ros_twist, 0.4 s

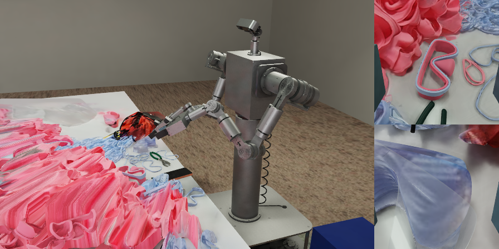R 440 -359 84, 62 -41 -67, -56 -83 0, 64. L 514 73 258, 73 -44 -53, -52 -86 -1, 59. Camera 938 1617 883, -32 -88 -34, -94 34 0

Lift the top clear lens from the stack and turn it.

right_twist: {linear: {x: -0.002, y: 0.001, z: -0.013}, angular: {x: 0.00, y: 0.00, z: 0.00}}
right_gripper: {position: 0.065}
left_twist: {linear: {x: 0.000, y: 0.000, z: 0.000}, angular: {x: 0.00, y: 0.00, z: 0.00}}
left_gripper: {position: 0.060}
